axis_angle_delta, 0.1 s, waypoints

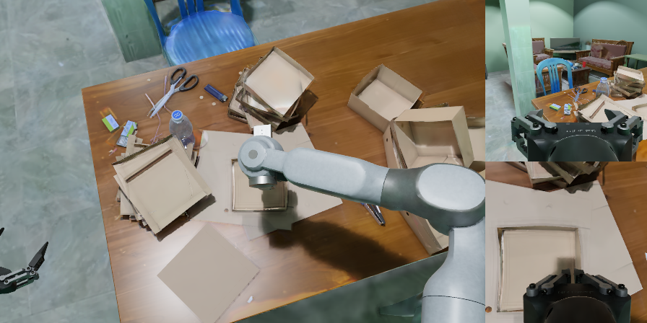R 562 -104 63, 21 -23 -95, -12 -97 21, 7. L 417 462 264, 88 -38 -27, -39 -92 1, 102. Camera 153 37 1106, 41 -5 -91, -11 -99 0

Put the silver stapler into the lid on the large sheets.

right position: -2.6 -5.7 2.0; rotation: 0.36 0.03 0.93 5.7; gripper: 4.2
